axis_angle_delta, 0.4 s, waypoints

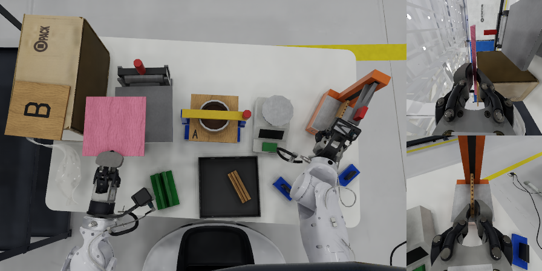R 463 -356 101, 78 -48 -40, -52 -85 0, 7. L 384 259 246, 99 -17 -1, -1 0 -100, 6. Camera 300 40 983, 17 0 -99, -3 -100 0

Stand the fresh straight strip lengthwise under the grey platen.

right position: 0.0 0.0 -0.1; rotation: 0.79 -0.01 -0.61 0.4; gripper: 2.0
left position: -0.3 -3.1 -4.5; rotation: 0.37 0.74 0.56 0.6; gripper: 0.2
